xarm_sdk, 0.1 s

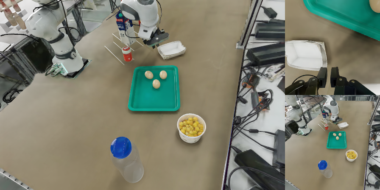R 505 240 112, -10 40 -91, -75 -63 -20, 8. Camera 880 -597 728, -35 55 -76, 90 41 -12
arm.set_servo_cartesian([505.2, 239.7, 112.2, -167.6, 21.4, -45.2])
arm.set_gripper_position(103)

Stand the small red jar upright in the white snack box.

arm.set_servo_cartesian([478.2, 219.0, 126.6, -169.9, 20.2, -50.6])
arm.set_gripper_position(635)
